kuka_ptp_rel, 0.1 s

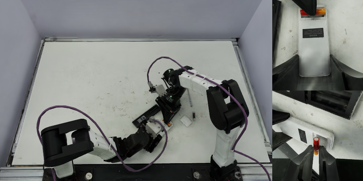R joints 25 114 77 -61 -28 -19, 237 -115 37, -31 38 -87, 59 -64 -49, 8. L joints -73 100 30 40 -21 -12, 170 -53 19, 58 -67 -47, -75 -66 0, 54. Camera -153 26 947, 51 0 -86, -1 -100 0

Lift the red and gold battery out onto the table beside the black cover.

R: PTP_REL {A1 -0.07, A2 -0.04, A3 0.05, A4 -0.07, A5 0.01, A6 -0.08}
R: GRIP(0.0)
L: GRIP(20.4)
